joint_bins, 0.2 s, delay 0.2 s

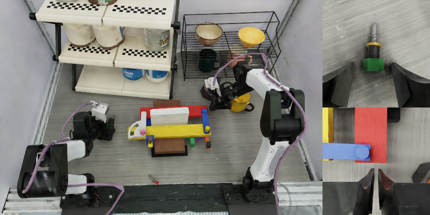R joints 1 108 79 -62 -47 -90, 341 -193 92, -2 74 -67, 100 2 0, 6. L joints 1 76 14 24 18 14, 296 267 19, 76 -29 -58, -36 -93 0, 63. Camera -193 21 953, 53 0 -85, -2 -100 -1

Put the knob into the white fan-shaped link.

128 128 128 128 128 128 13 128 128 128 128 128 128 53
